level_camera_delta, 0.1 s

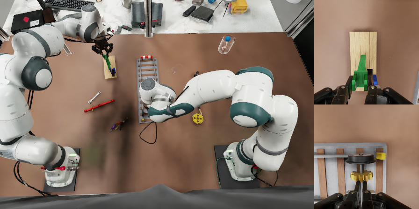R -27 1057 422, 1 100 0, 9 0 -100, 7. L -334 962 797, -1 100 -1, 98 1 18, 28. Camera 1117, 1 91 41, 100 -2 0

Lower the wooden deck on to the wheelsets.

R499504500500501500493 L500500500500500500472
